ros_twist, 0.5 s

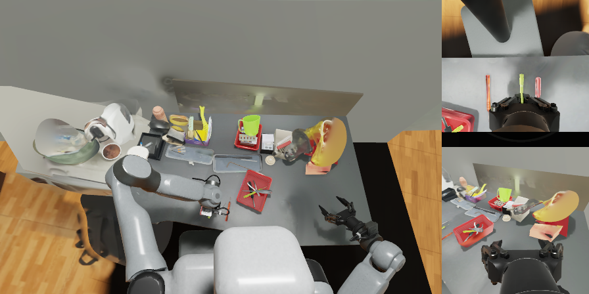R 299 -448 196, 74 32 -59, 39 -92 0, 89. L 327 59 12, 0 0 -100, 23 97 0, 7. Camera 50 31 1386, 40 -2 -92, -3 -100 1

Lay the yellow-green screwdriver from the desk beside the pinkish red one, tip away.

right_twist: {linear: {x: 0.000, y: 0.000, z: 0.000}, angular: {x: 0.00, y: 0.00, z: 0.00}}
right_gripper: {position: 0.089}
left_twist: {linear: {x: -0.002, y: -0.001, z: 0.002}, angular: {x: 0.00, y: 0.00, z: 0.00}}
left_gripper: {position: 0.029}
